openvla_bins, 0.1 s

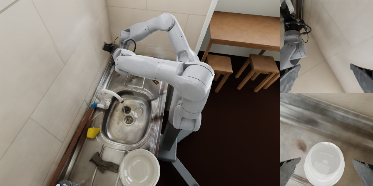R -171 -263 1325, -29 55 78, -11 -83 55, 82. L -152 -271 889, -36 -53 77, -85 -16 -50, 82. Camera 1024, 0 -58 -81

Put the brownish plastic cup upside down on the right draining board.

128 128 128 128 128 128 255 128 128 128 128 128 128 254
